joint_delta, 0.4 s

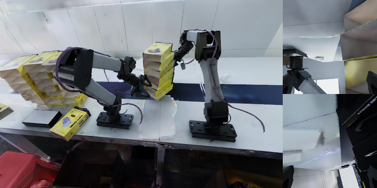R joints 12 138 127 -75 -42 114, 447 -32 130, -10 66 -75, -97 9 21, 90. L joints -15 61 28 -35 47 -115, 162 74 115, 6 -77 -63, 100 3 6, 90. Camera -393 -17 572, 74 19 -65, 18 -98 -8

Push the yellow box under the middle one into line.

R483569657412499473500 L499496496506500496500
